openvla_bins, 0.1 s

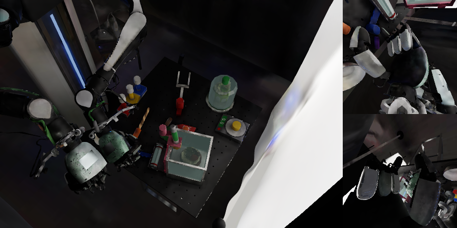R -245 189 791, 14 35 93, -74 -58 33, 32, tips 40 103 69, 45 44 74, 24 75 5, 38 75 -8, 53 71 -22. L -124 124 933, 24 40 88, 35 81 -47, 31, tips 21 -102 76, 22 -45 77, 16 -73 12, 32 -74 0, 49 -73 -10. Camera 902, 0 -50 -87

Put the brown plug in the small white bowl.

128 128 128 128 128 128 98 128 128 128 128 128 128 128 128 128 128 128 128 128 128 128 128 127 126 127 128 128 100 128 128 128 128 128 128 128 128 128 128 128 128 128 128 128
